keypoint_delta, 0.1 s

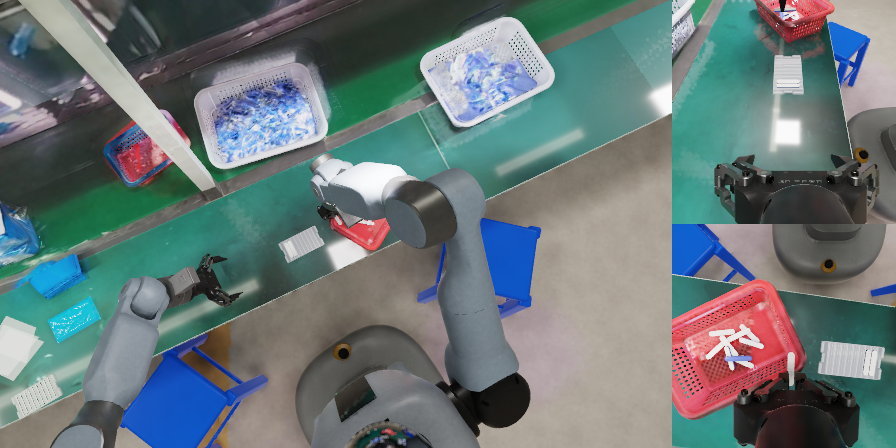R -3 1212 301, 0 100 0, -85 0 -53, 8. L -281 1254 137, 49 83 26, 47 0 -88, 103. Camera 1303, 0 98 22, 100 0 0

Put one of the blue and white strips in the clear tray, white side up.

R476505475495500493502500501 L491502495505497505504496504
